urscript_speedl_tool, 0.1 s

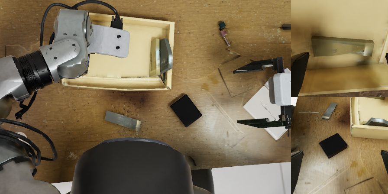R 186 717 59, -87 49 -5, -5 2 100, 82. L -106 808 157, -3 100 -2, -9 -3 -100, 81. Camera 844, 2 100 8, 100 -2 0

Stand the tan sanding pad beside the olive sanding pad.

speedl(in_tool([0.000, 0.000, 0.000, 0.00, 0.00, 0.00]), a=5) # right
rq_move(0) # right
speedl(in_tool([0.000, 0.000, 0.000, 0.00, 0.00, 0.00]), a=5) # left
rq_move(0) # left
